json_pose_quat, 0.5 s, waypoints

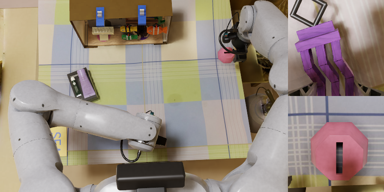R 491 -354 60, 0 0 -100, 100 -4 0, 81. L 164 3 45, 0 1 -100, -32 -95 0, 30. Camera 91 11 1116, 22 -1 -98, -5 -100 0
{"right": {"position": [0.491, -0.354, 0.060], "rotation": [0.001, 0.721, 0.693, 0.001], "gripper": 0.081}, "left": {"position": [0.164, 0.003, 0.045], "rotation": [0.002, -0.987, 0.162, 0.000], "gripper": 0.030}}

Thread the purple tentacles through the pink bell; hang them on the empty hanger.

{"right": {"position": [0.491, -0.342, 0.034], "rotation": [0.001, 0.718, 0.696, 0.001], "gripper": 0.083}, "left": {"position": [0.164, 0.004, 0.045], "rotation": [0.002, -0.987, 0.163, 0.001], "gripper": 0.000}}
